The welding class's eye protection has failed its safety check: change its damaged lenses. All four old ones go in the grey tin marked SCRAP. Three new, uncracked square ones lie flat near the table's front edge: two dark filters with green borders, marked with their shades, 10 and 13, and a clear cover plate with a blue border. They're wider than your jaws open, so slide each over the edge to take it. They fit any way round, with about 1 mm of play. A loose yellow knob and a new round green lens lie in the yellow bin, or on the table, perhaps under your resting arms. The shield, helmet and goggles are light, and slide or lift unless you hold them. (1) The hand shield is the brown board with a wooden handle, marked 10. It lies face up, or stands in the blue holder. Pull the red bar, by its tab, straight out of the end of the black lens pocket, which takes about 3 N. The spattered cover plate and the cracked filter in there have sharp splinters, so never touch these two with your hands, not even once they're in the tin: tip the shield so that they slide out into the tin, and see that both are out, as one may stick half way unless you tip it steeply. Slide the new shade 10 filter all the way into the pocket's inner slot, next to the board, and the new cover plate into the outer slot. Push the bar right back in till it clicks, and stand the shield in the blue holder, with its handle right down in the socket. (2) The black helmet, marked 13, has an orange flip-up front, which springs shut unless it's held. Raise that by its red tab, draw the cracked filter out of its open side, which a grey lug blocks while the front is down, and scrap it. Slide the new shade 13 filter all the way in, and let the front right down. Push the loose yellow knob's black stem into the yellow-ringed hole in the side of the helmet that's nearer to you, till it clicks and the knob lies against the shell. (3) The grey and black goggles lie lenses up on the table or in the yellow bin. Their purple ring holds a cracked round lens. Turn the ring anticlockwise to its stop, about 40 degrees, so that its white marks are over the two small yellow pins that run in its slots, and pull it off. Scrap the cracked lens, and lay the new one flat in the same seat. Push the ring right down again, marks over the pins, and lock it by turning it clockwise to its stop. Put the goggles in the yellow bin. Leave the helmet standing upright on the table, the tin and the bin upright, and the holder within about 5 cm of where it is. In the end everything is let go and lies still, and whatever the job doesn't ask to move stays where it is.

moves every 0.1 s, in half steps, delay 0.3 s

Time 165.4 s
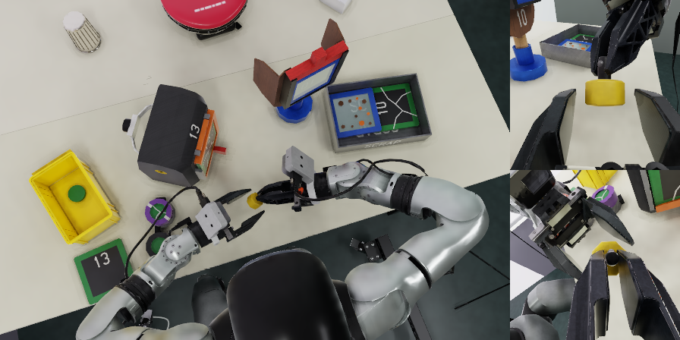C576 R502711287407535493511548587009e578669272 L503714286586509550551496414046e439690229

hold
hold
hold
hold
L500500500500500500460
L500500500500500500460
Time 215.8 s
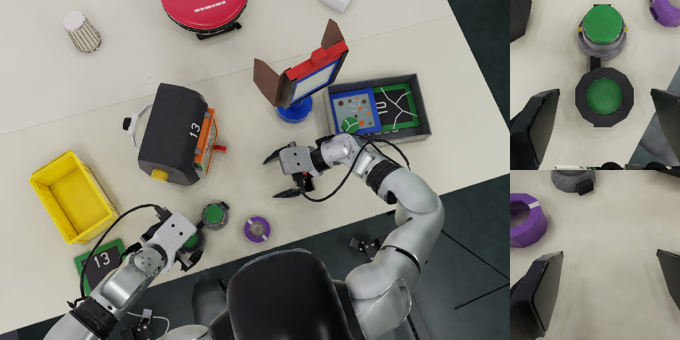C576 R508732299418553479476501597070e567684277 L468726270540583539572497431072e431668219

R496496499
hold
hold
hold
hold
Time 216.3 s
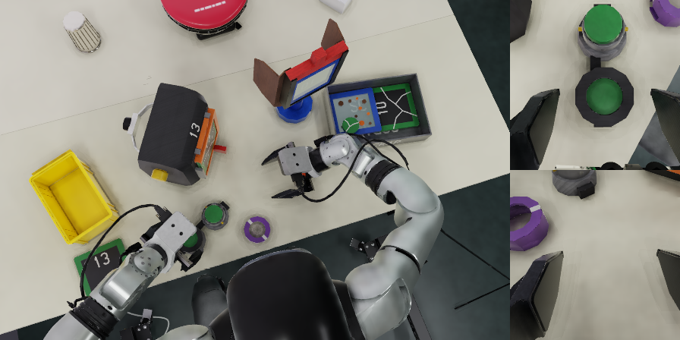C576 R507732299418552478475500597070e567684277 L468726270540583539572497431072e431668219

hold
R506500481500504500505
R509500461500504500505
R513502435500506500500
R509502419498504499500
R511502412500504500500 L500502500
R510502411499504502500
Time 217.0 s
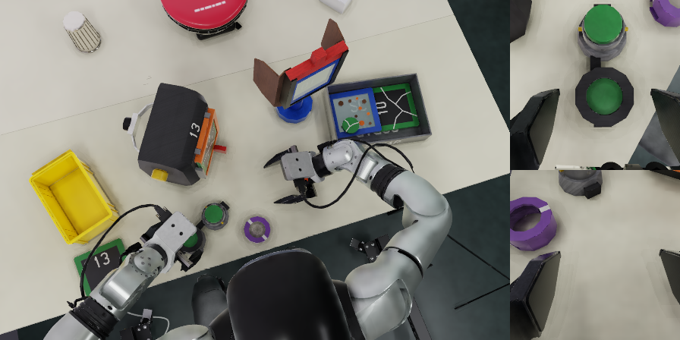C576 R508731296417553481477500597074e571683275 L468726270540583539572497431072e431668219

R501506425 L500508500
R493508438499502502500 L500516500
R481516459 L500526500
R477524472 L500532500
R470526483 L500532500
